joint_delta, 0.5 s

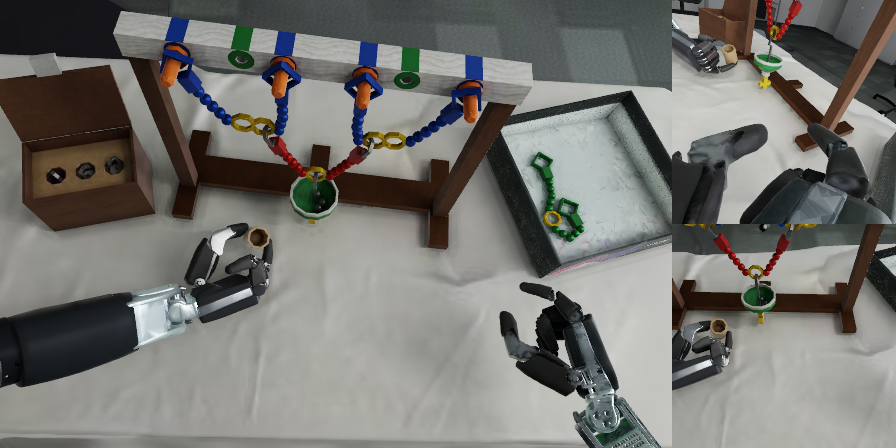R joints 8 -57 9 -118 -24 1 -15, 323 -263 147, 66 72 -21, 75 -61 25, 35, tips 9 14 127, 9 77 144, -2 35 87, -18 32 83, -36 29 82. L joints -68 40 -87 -76 -145 19 -13, 444 66 55, 90 -43 -1, -39 -82 -41, 29, tips -7 8 126, -5 68 144, 4 33 85, 21 31 80, 37 31 78. Camera 154 1 757, 40 -7 -91, -1 -100 7

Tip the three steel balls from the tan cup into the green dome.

R500500500500500500500505t500500500i500500500l500500500 L499496500531625559575480t500500500m500500500l500500500
